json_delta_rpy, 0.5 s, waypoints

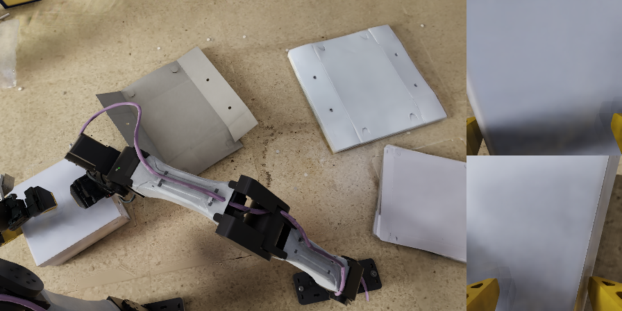R 309 290 88, 12 61 -79, 53 -71 -46, 63. L 264 430 87, 10 -28 -96, 37 -88 30, 94. Camera 62 6 812, 34 -6 -94, -19 -98 0

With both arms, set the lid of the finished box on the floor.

{"right": {"position": {"x": -15.2, "y": 21.7, "z": 28.5}, "rotation": {"roll": 3.0, "pitch": 0.0, "yaw": 2.1}}, "left": {"position": {"x": 7.5, "y": -23.0, "z": 17.6}, "rotation": {"roll": -2.0, "pitch": -1.4, "yaw": -0.2}}}
